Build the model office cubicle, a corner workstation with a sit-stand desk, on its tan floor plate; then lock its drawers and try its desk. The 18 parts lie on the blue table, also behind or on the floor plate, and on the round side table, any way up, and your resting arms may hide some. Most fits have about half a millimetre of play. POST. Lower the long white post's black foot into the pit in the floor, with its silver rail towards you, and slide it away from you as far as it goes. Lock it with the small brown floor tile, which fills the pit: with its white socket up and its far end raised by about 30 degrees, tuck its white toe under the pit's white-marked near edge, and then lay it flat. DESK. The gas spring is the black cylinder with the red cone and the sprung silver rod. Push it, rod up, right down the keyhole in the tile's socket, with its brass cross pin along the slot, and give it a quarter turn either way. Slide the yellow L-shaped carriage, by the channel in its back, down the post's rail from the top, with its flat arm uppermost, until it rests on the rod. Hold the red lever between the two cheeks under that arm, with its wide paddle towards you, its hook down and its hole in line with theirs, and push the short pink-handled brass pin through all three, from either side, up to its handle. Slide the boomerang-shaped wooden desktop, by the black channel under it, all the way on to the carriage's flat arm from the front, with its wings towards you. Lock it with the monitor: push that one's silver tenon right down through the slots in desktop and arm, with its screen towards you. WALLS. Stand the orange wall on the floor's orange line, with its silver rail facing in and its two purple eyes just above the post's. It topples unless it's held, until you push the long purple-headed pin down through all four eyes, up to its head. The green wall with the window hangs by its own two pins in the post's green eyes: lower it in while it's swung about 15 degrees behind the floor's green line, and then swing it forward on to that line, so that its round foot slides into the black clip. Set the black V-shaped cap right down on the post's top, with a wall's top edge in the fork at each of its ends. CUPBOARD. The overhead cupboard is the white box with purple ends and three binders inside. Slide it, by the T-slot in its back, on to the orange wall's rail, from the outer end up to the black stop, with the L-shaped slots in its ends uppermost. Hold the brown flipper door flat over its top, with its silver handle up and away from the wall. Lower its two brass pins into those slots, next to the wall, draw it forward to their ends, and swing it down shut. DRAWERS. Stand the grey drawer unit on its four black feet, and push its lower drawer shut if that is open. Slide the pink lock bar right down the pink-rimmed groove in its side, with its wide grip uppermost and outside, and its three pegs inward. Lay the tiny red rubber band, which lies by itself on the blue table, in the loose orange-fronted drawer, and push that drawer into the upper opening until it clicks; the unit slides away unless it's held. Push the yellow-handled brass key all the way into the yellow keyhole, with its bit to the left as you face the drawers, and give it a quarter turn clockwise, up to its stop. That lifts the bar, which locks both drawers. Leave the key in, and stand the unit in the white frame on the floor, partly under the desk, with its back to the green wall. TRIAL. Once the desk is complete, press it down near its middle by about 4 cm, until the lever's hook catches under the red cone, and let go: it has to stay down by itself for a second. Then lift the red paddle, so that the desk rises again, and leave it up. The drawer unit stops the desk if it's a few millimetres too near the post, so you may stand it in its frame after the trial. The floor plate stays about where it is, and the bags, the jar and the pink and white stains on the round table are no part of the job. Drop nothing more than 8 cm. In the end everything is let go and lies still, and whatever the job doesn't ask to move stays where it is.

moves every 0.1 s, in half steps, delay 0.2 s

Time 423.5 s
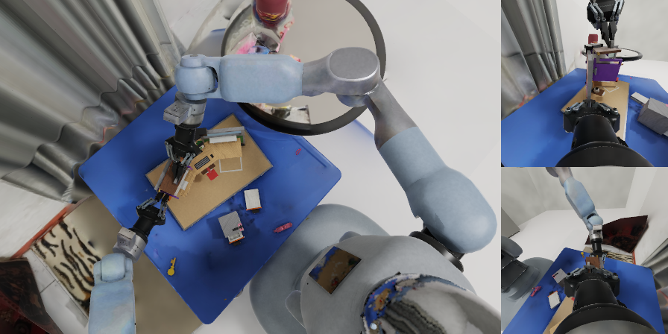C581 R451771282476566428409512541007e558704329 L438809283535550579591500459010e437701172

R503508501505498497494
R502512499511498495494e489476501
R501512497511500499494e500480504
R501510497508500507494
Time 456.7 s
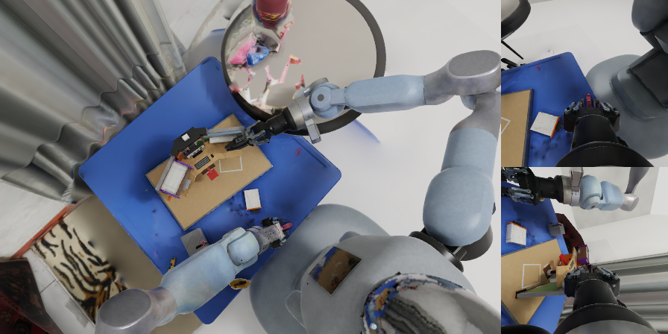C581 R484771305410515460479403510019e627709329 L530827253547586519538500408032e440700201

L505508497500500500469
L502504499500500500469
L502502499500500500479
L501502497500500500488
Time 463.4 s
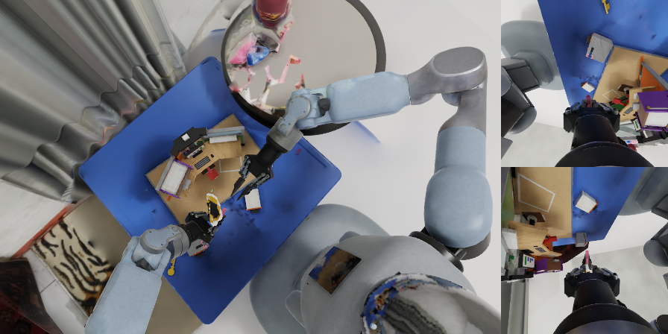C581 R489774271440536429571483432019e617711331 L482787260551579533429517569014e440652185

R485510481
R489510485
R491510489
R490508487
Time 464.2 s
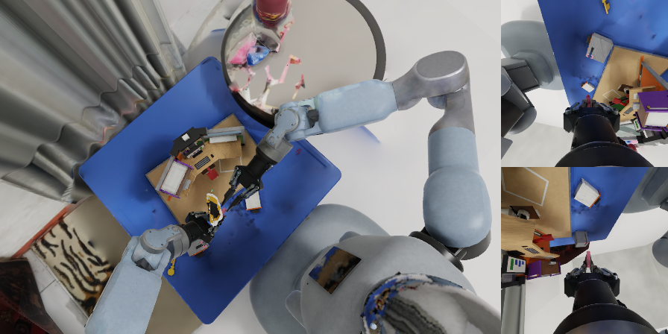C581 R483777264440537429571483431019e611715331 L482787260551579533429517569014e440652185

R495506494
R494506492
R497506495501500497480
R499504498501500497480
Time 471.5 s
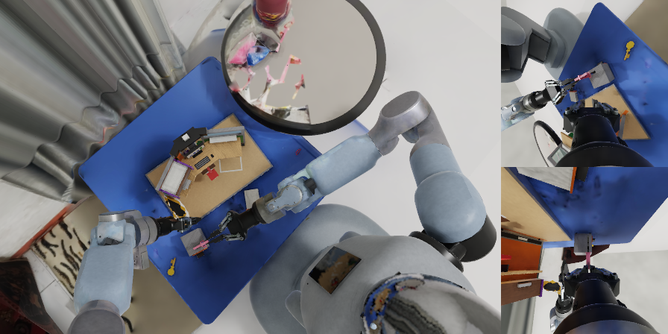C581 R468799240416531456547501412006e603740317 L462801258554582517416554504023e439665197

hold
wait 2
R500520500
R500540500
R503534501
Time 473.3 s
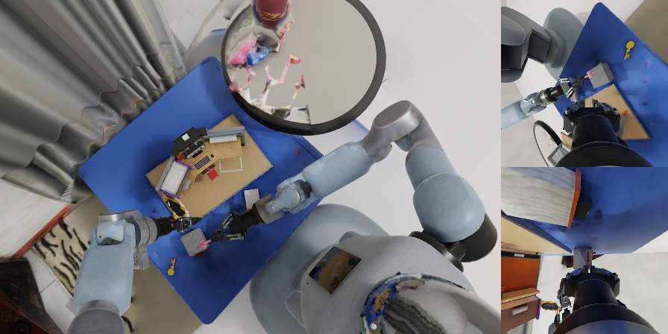C581 R468813240416531455547501412006e600745313 L462801258554582517416554504023e439665197

R503506501
R503506501
R503506501
R503506501
R503506501
R503506501
R503506501
R503506501
R503504501
R503504501
R503504501
R503504501
R503504501
R503504501
R503504501
R503504501499500498514
R503504501499500498509
R503504501500500500506
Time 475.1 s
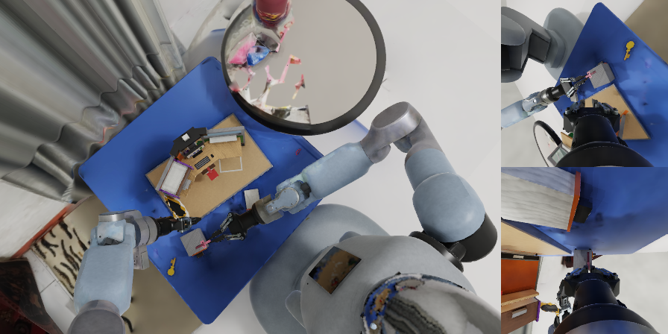C581 R468814240416530455547501412007e600746312 L462801258554582517416554504023e439665197

R498494501
R496492500
R496490500
R513484509 L471500504
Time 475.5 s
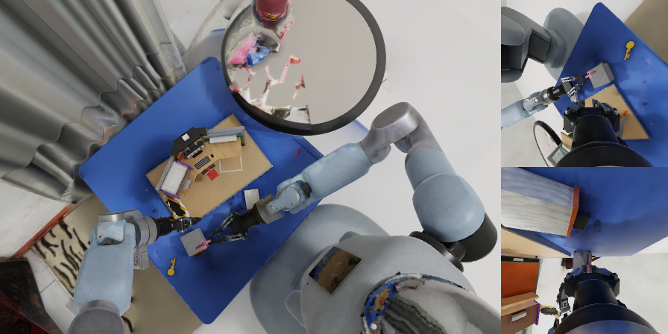C581 R468816240416531455547501412014e600746312 L462801258554582517416554504023e439665197

R530478517 L441500511
R524482513 L447502509
R525474511497502497500 L447504509
R536466516495506494500 L440502508
R526472514496506495500 L447502509
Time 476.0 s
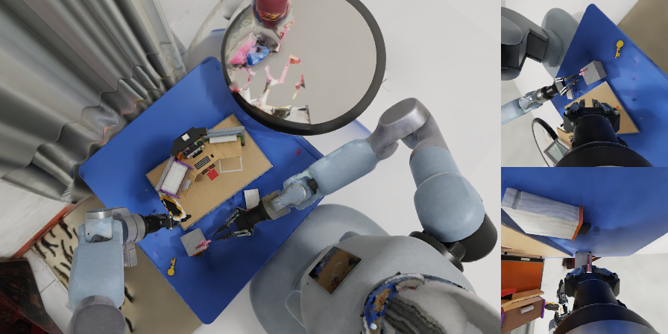C581 R474815243416532456547500412014e605743314 L454801260554582517416554504023e439667199

R511472504491512491540 L444502508
R508470507487520482540 L439502510
R506470504491514489537 L448504506
R505468502491514489519 L477504502
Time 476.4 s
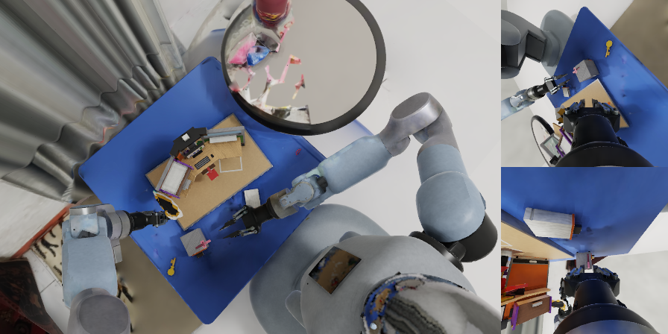C581 R479812247416538461539493408034e611740316 L443801262555582517417555505023e439671202

R509474511488522479508 L497502497
R511468510486524478500
R510468507486522478500
R509474511486522478500
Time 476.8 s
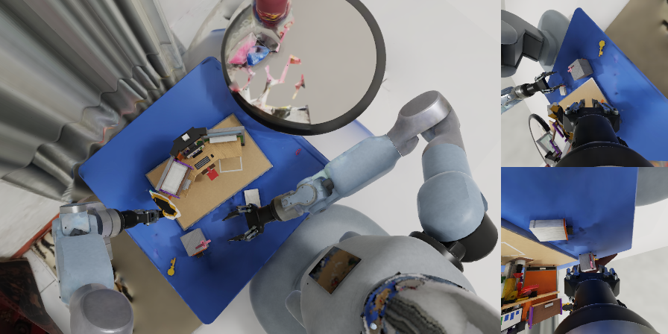C581 R482810249418548470524481405062e615738316 L439801263554582517416554504023e439674204

R508472514486524480500
R511478515487524477500
R510478513486524478500
R505478515486524480500
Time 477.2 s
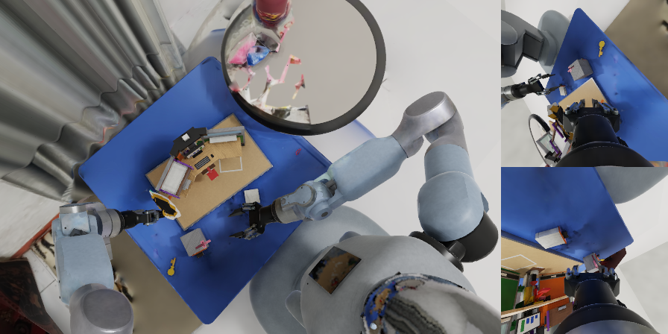C581 R485808252422559478505471404062e617738316 L439801263554582517416554504023e439674204

R507482515486524478500
R506484517486524478500
R507486519488524479500
R507490519488524479500e487522482
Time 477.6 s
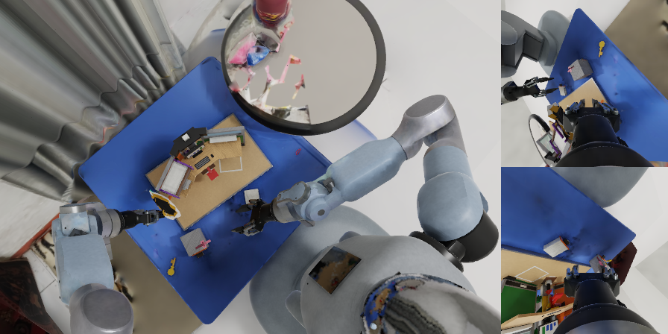C581 R489807257433573486478463410062e616740314 L439801262554582517416554504023e439674204

R506490517486524478500e483524482
R505492520486524478500
R505496524487524477500 Le504498509
R505500526487524477500 Le504498509
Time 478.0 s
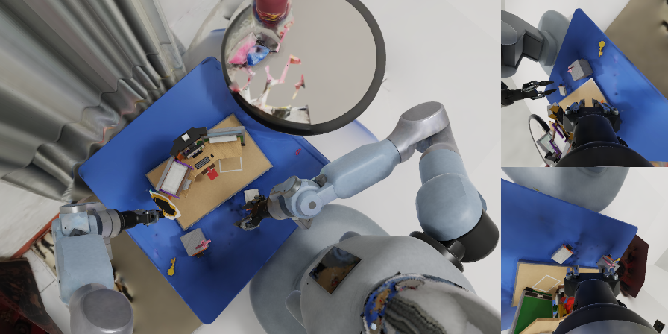C581 R492808260446583489456461419062e613744311 L439801262554582517416554504023e440674204

R502498528488524479500
R504502527489526476500 L500496504
R504502527489526476500 L500496504
R504504527487526477500
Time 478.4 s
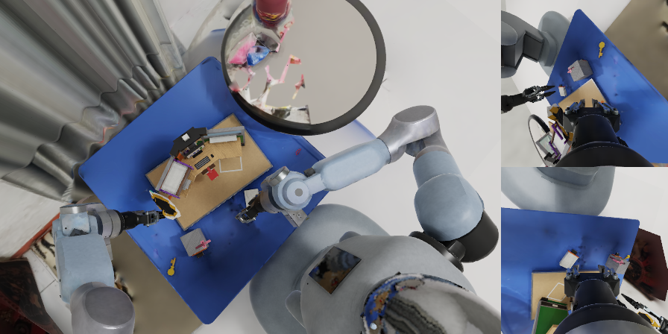C581 R495809265461591489436464432062e608747310 L439801262554582517416554504023e440674205

R504506529487526477500
R504508529489526476500e462480526
R505508526489526476500e459472534
R508510532491524476500
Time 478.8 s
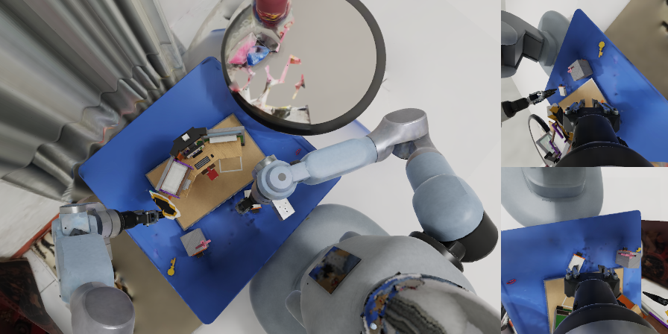C581 R498812269474596486421471446062e602749309 L438801262554582517416554504023e440673205

R508512527488524475500
R504510522487524477500e467476524
R501508522492520482500e471466533
R503508525496516486500
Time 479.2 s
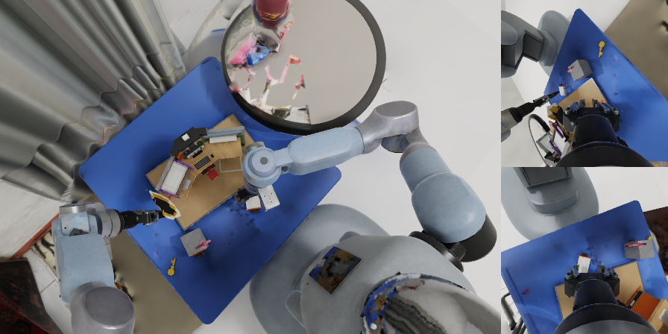C581 R501815273492597479407485466062e594745313 L438801262554582517416554504023e440673205

R501502513497510493500
R501500506497508493500e484472523
R500500504494510492500e478466530
R501504517498510490500
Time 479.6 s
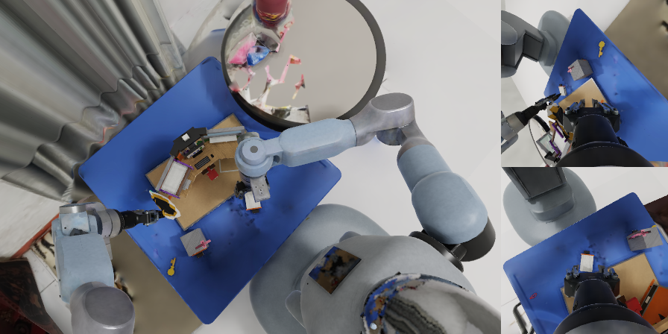C581 R502817275499597476403493475062e590741317 L438801262554582517416554504023e440673205

R503504516497510488500
R501502506496510491500e480474518
R495498504497506497500e487474519
R496496511
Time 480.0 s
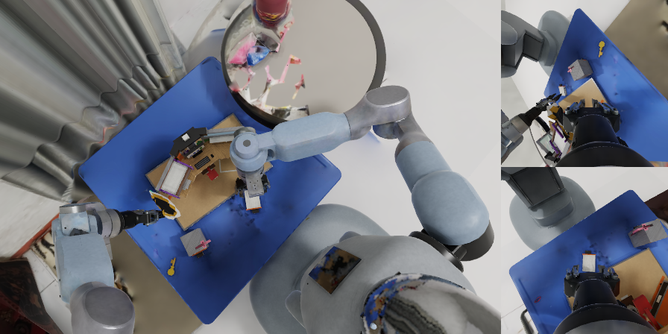C581 R503819277505596472402499482062e587738320 L438801262554582517416554504023e440673205

R497494503
R496494502
R496494500
R496494500
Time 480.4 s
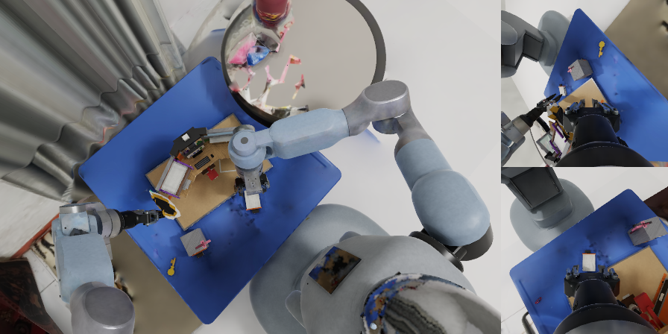C581 R503819278505596471401500483062e586735322 L439801262554582517416554504023e440673205

R496494500
R496494500
R496494500
R497494499
R497496499
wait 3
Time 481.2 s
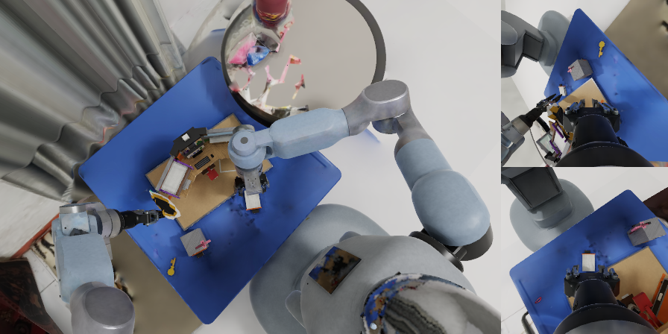C581 R503819277505596471401500483062e586735322 L439801262554582517416554504023e440673205

R499514494502502499500
R499526489
R503528488e491488509
R503524492e491478515
R503520501
R504518498
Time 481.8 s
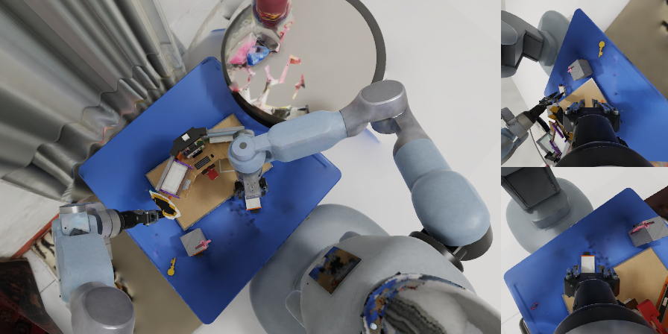C581 R503823275505596471401500484062e584735322 L439801262554582517416554504023e440673205

R503516497
R502516495e492484510
R503512497e491476515
R501508502
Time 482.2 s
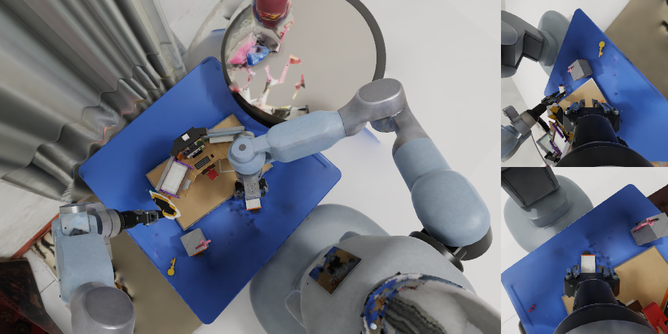C581 R503826275505596471401500485062e583733323 L439801262554582517416554504023e440673205

R500510500
R501512497
R503508497501500502460e498492505
R504506498501500502460e499490507
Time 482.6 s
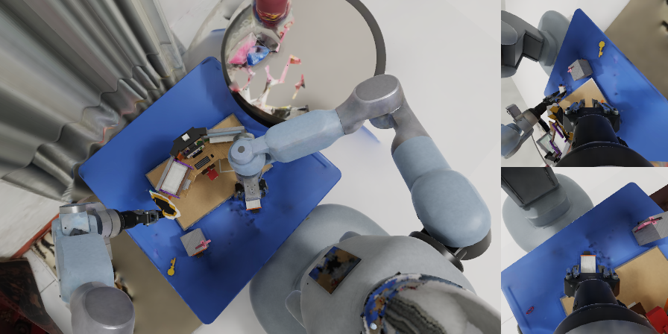C581 R503828275505596472401500484062e581731324 L439801262554582517416554504023e440673205

R503500501500500500460
R500500500500500500460
R501500502500500500460
R501500502500500500460
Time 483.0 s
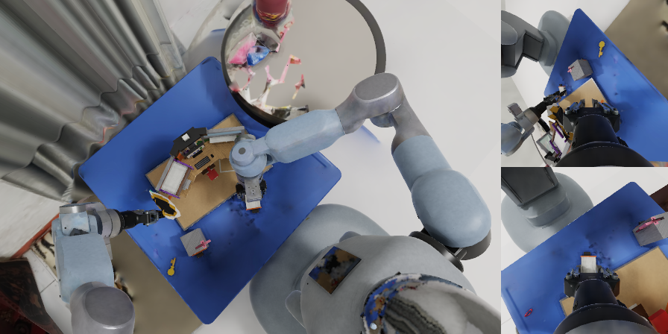C581 R503829274504596472401500485045e581730325 L439801262554582517416554504023e440673205

hold
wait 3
R500474500 L513496494496484495513
R500450500 L526492490490470492513
R496440500497498512490 L531490481489464490510
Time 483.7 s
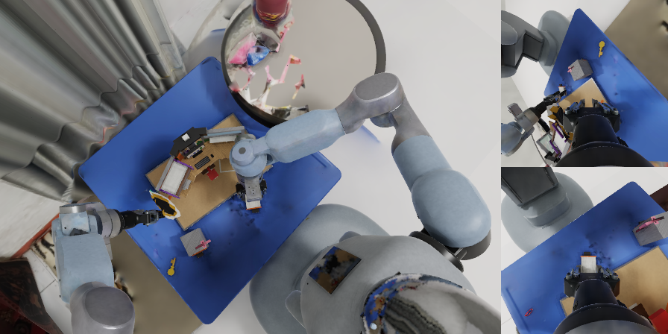C581 R503828274504596472401500485045e582729325 L439801263554582518416555502025e440673204

R495444498494496525490 L535488484491466491500
R500448500493496532490e578470521 L535486484491466489500
R498448496492494535490e586472515 L536486488490466487500e501470478
R500448500490494535490 L534486489490466487500e502468486
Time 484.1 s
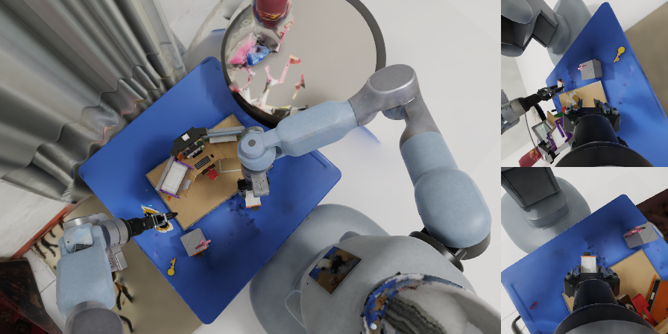C581 R502817275493595469402488484045e590725328 L444799260553580526422559477036e438668196

R498446501491494537490 L533490481488468488500
R501448506493496536490 L534488482489468485500
R498446505491496537490 L532488483491466484500
R498446510490494535490 L533488485491466484500e507472490
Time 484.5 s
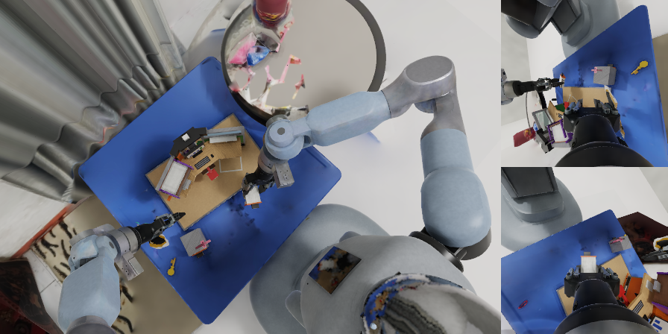C581 R501806276470588463410461482045e608719330 L451796259553578534437563455036e438663192

R499446512492494535490 L535488484491468484500e508470498
R496444515493496536490 L533488485488470483500
R498446514492496535490 L531486486490470483500
R499448516492496535490 L532486488490470483500
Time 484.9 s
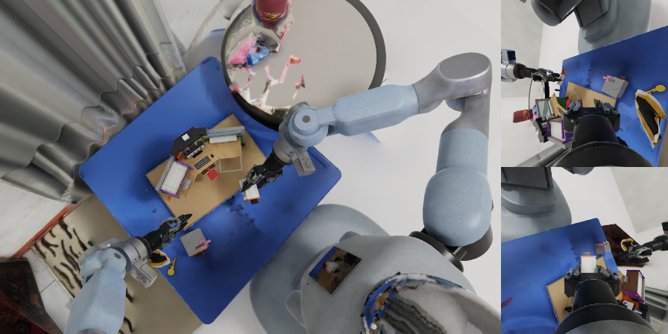C581 R499794279449573456424437483045e623713329 L457793258552574543458566437036e439658188

R498448519492496535490e546488481 L532488488489468481500
R498452521492496535490e538494482 L533486489491470480500
R497450521492496535490 L531486490491470480500
R499452522491498533490 L532486492491470480500
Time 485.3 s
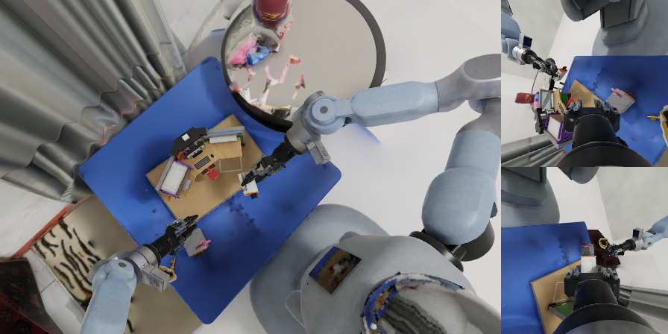C581 R498782282433554449445418485045e633709326 L463790256551570550483565426036e439655185

R496452524492498535490 L531486490493472479500
R497456521492496535490 L531486490492472477500
R497458521491496533490 L530486493491470476500
R496458520492496535490 L531484495491472476500e496506453
